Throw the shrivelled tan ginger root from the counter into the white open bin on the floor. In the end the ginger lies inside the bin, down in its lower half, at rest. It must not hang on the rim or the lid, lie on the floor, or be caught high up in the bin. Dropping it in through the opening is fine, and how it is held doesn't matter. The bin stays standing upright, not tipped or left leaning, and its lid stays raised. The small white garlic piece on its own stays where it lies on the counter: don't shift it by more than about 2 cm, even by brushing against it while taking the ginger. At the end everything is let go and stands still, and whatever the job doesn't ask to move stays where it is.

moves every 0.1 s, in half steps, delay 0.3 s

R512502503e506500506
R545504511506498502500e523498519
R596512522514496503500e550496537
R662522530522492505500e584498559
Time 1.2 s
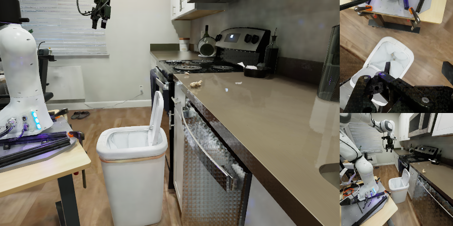C520 R411493531481596480429501571087e350423452

R728536525526490504500e619502579
R783554510528488504500e654514590
R721546506520490503500e629514574
R744562486518490499500e643528573
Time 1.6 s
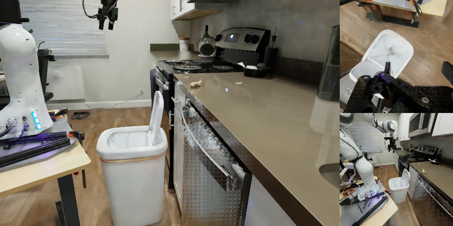C520 R423495533482597486428496569087e355423454

R766576461518486493500e655544566
R708554469513488491500e619538548
R736574431513488489500e637552541
R752590400511486485500e648568531
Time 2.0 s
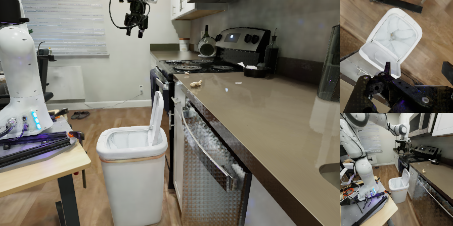C520 R459504530482598497426489566087e373425464

R695568421507488488500e616556523
R703584391503488486500e623570516
R697590379501486484500e621578508
R694592365499484482500e618582502
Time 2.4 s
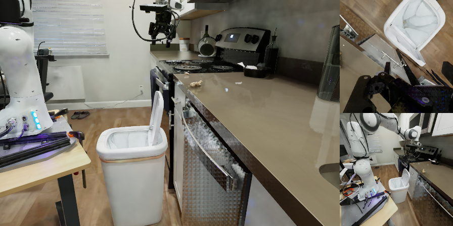C520 R492515518489599502422490562087e390431469

R666586369497486486500e606580497
R622564404497488490500e580564497
R575534455500492494500e550544501
R542510493502494496500
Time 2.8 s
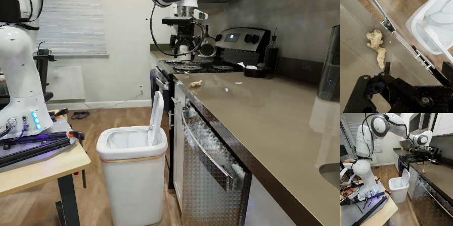C520 R519528498496600501418497558087e405439469

R523494511502494496500
R515490511
R511494509
R508498507
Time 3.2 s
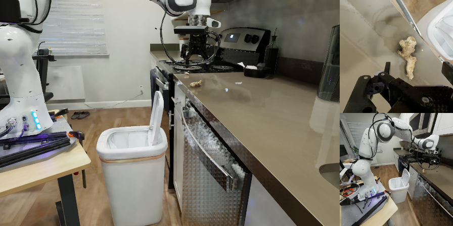C520 R530536487499600499417499556087e414446469

R506500506
R506502502
R504502500
R504502498
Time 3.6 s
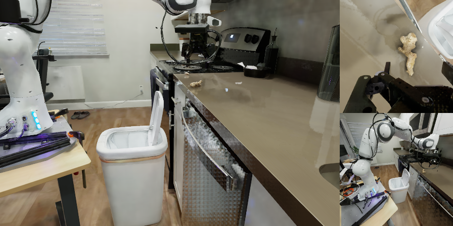C520 R531534489500600500416500554087e414446469

hold
hold
hold
hold
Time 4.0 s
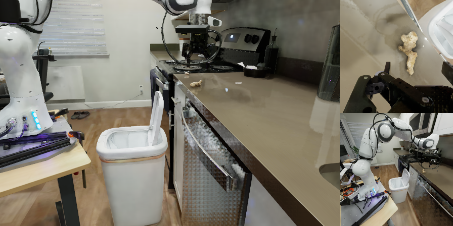C520 R531535489500600500416500554087e414447469

hold
R495526486500500500482
R492550472500500500482
R492578472500500502485
R490596475500500502495
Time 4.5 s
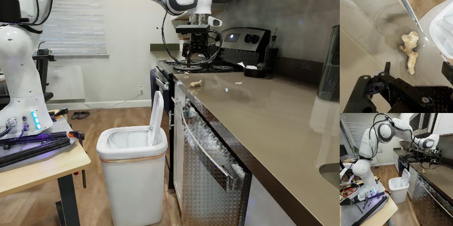C520 R532535489500600500416500554086e415447469

R491586485
R492570493
R492540497502500500460
R492518497502500500460
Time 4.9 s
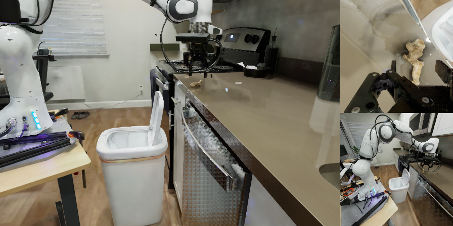C520 R531545485499600499416500554070e416448469

R492502499504500500460
R492498499504500500460
R492498499502500500460
R492498497502500500460
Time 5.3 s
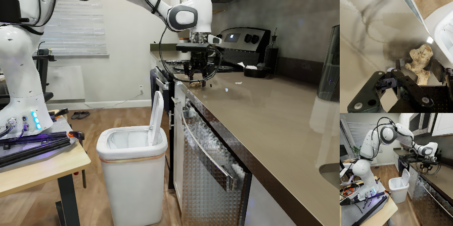C520 R531552485499600499416500554053e418450470

R490498497502500500460
R490498499502500500460
R490498499
R490498501
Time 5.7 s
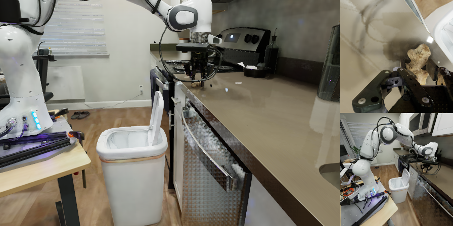C520 R532552485499600499416500554042e418450470

R492498501
R496498502
R498474502
R500448502
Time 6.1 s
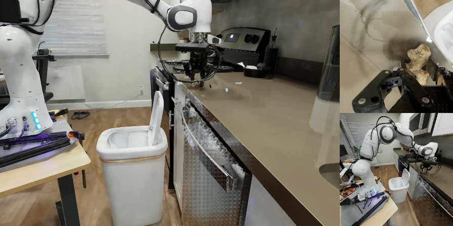C520 R531552484499600500416499554042e417450469

R485416509
R469392516
R467412512
R472442506
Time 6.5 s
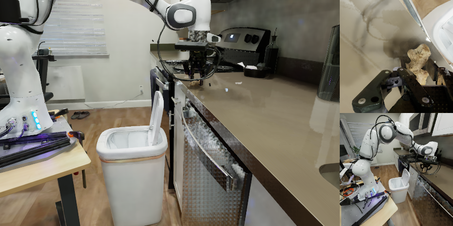C520 R531549485500600501416500554042e416448469

R480476499494502504490
R488500495494502504490
R492508495492502505490
R496506496492502505490
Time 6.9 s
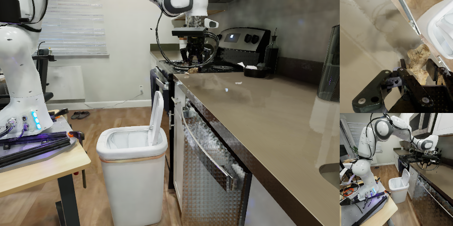C520 R528536487501600503415500553042e411443468

R498500498494504502490
hold
R506498498
R506496496
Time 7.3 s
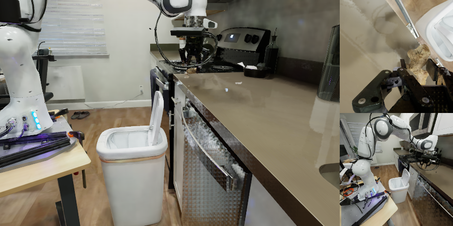C520 R526537487500600502415499552042e410443467

R508498497
R508498497
R506502500
R504504502
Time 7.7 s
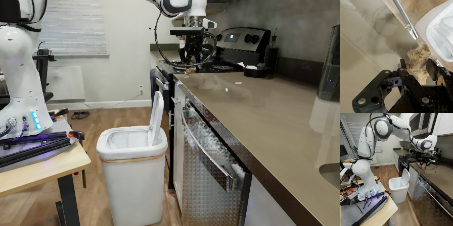C520 R526536487500600500416500554042e410443468

R504504502
R502504502
hold
hold
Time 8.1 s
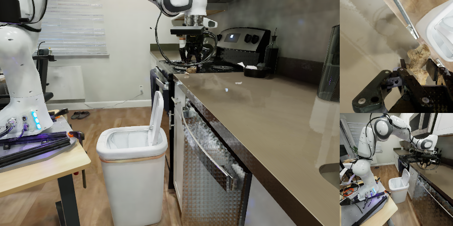C520 R526536487500600500416500554042e410443468

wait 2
R473496512
R445496524
R418496535
R398492539
R390488539
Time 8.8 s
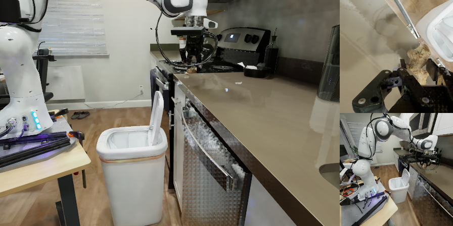C520 R527537487500600500416500554042e411443468

R386490535
R384494534
R384498534502498494490
R382502534504498494490
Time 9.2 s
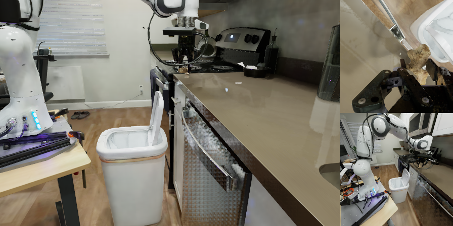C520 R517537493497600499416498554042e405439469

R382504536504498494490
R384504536504500494490
R386508533502500494490
R388510533502500494490
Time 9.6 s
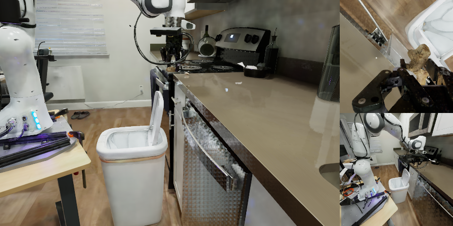C520 R502537500497600499416498554042e395433468

R390512533502498494490
R392518533503498492490
R392520533503498492490
R394522531503498492490
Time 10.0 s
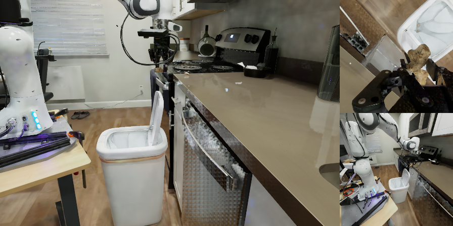C520 R490539505497600499416498554042e387429466

R396528529502500494490
R398532529501500492490
R402536528501500492490
R405544526501498492490
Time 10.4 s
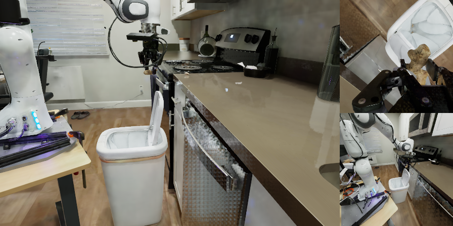C520 R475543512497600499416498554042e379426464

R409548524503498492490
R413552522504498494490
R419558519504500494490
R425562519504500494490
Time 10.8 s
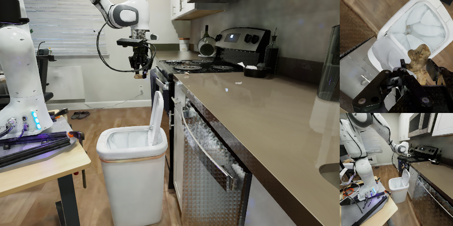C520 R462549517497600499416498554042e375425464

R429566521504500494490
R437576520504500494490
R445584518
R451590517
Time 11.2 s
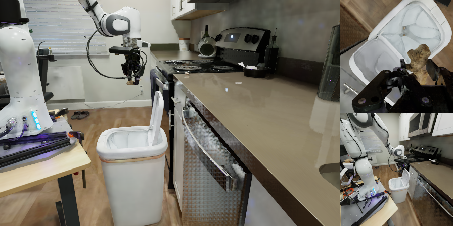C520 R453557521497600499416498554042e374425465

R459596515
R465598512
R471600510
R476602508
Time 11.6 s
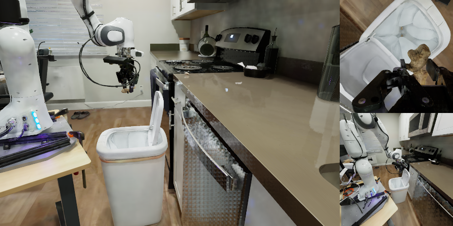C520 R444570524498600499416499554042e377426469

R480602507
R484602507
R488578507
R494554506
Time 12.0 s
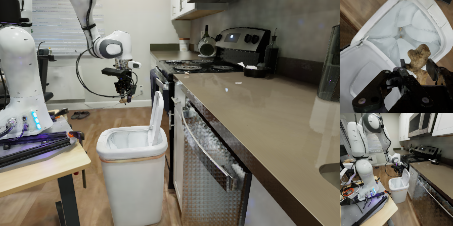C520 R441584525499600499416499554042e386431476

R501526508502500498526
R505506508504500496526
R504496506504498496526
R500494504504498496520
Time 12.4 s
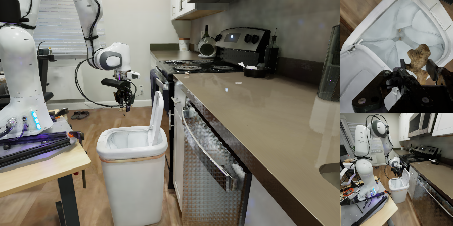C520 R438597525498600499416499554042e393436483

R498494500504498496511
R498494500
R496496498
R494496496
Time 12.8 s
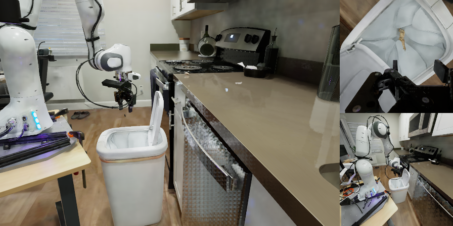C520 R439597526498600499416499554066e394437484

R494496496
R494494496
R496494498
R498492500
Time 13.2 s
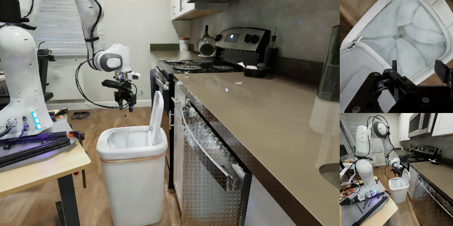C520 R439598526500600500415500553068e394437484

R498492500
R500454500500500500520
R498416500500500500520
R498376498498502502517
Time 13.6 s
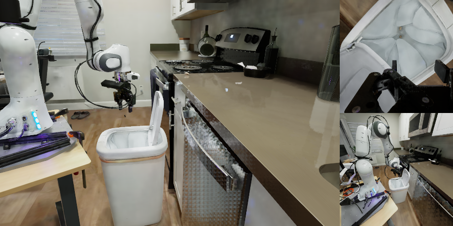C520 R439597526500600500415500553068e394437483

R493350492498502502508
R491380491
R487422489
R485468487
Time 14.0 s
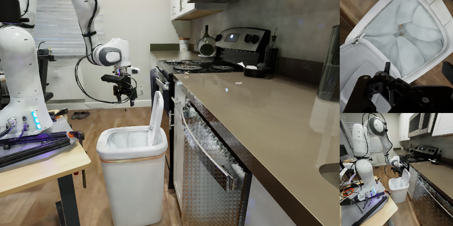C520 R440588527501600501415501553087e388433479

R487496491498502506500
R492508495499502508500
R496506498498500506500
R502504502
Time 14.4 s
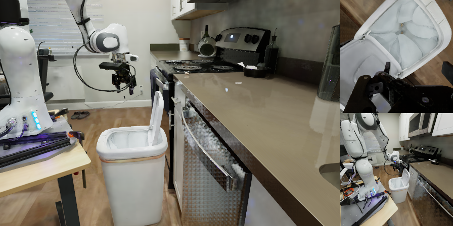C520 R440575527503600501415502553087e378427471

R504502506
R506502506
R506502506
R506502506
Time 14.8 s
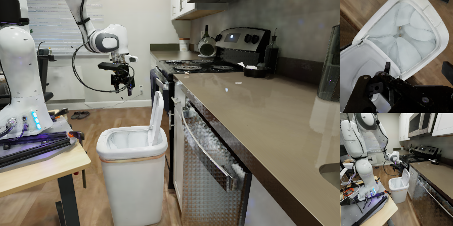C520 R438575525500600500416500554087e378427470

R504502504
hold
hold
hold
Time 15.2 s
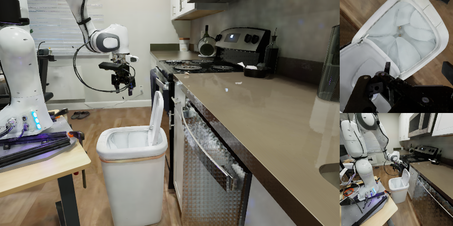C520 R439575526500600500415500553087e378427471

hold
hold
hold
hold
